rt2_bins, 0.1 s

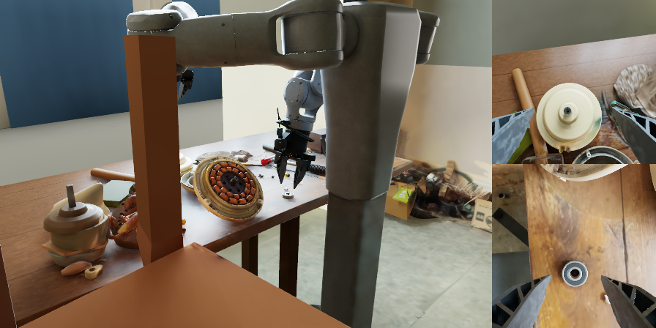R 192 28 45, 2 22 -98, 100 -9 0, 51. L 550 189 253, 53 -9 -84, -18 -98 0, 83. Camera -473 791 418, 71 -64 -30, -67 -74 0

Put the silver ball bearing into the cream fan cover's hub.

0 128 128 122 128 128 128 98 128 128 128 128 128 128 0
